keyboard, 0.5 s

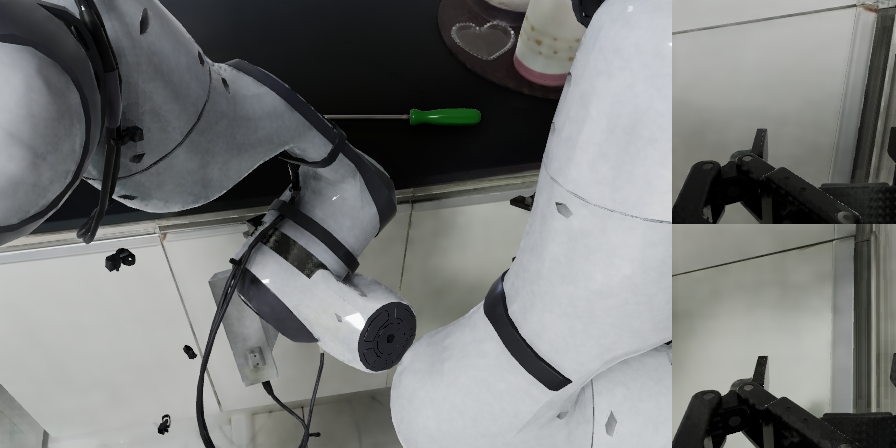R 247 764 566, -56 45 70, -14 -88 46, 88. L -111 757 506, -45 61 65, -27 -79 55, 88. Camera 1096, -1 80 60, 100 1 0

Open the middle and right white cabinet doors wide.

R> a3 f20 w22 i4 e8 L> d82 f27 w40 i11 e18 j2
